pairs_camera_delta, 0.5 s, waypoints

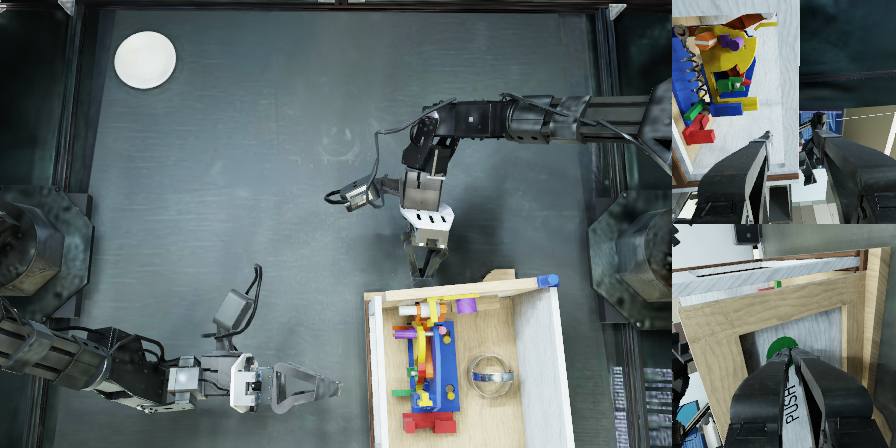R 112 83 750, -11 95 29, 7 -29 96, 0. L -4 195 675, 100 -4 -4, -4 -21 -98, 31. Camera 857, 0 -20 -98

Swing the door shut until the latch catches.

R: position x=-2 y=+14 z=-7 rotation rx=+0.1 ry=-1.5 rz=-2.6 | L: position x=+0 y=+0 z=+0 rotation rx=+0.0 ry=+0.0 rz=-0.1 grip=+1
